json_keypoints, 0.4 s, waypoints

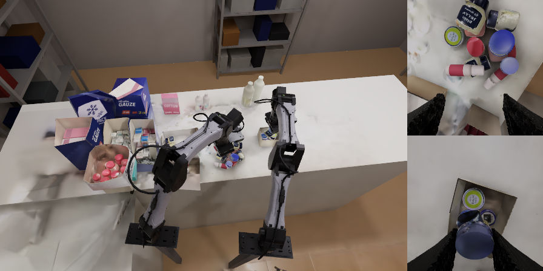R 514 -287 103, 16 -15 -98, -94 -34 -10, 40. L 370 -32 124, 21 -5 -98, -85 -50 -16, 69. Camera -150 14 967, 57 4 -82, 8 -100 1
{"right": {"points": [495.0, -269.8, 219.9, 541.7, -277.1, 105.6, 485.6, -297.4, 99.7]}, "left": {"points": [345.0, -25.6, 241.6, 332.5, -54.3, 117.5, 408.2, -9.4, 131.4]}}

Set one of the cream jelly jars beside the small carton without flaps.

{"right": {"points": [498.9, -275.9, 211.8, 542.6, -290.3, 98.3, 495.8, -302.7, 92.4]}, "left": {"points": [356.0, -56.6, 226.9, 343.5, -75.5, 101.8, 418.5, -40.4, 117.3]}}
